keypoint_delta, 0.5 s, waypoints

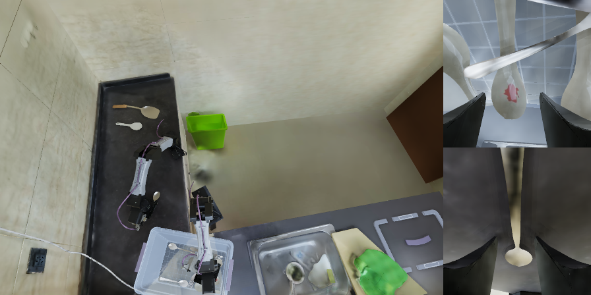R -406 1359 336, -2 100 6, -93 -4 37, 42. L -39 1336 -47, -5 98 -19, 33 20 92, 61. Camera 1363, 0 89 46, 100 0 0

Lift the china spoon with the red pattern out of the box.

R500505499461498512539502481 L501510497486493469512510542
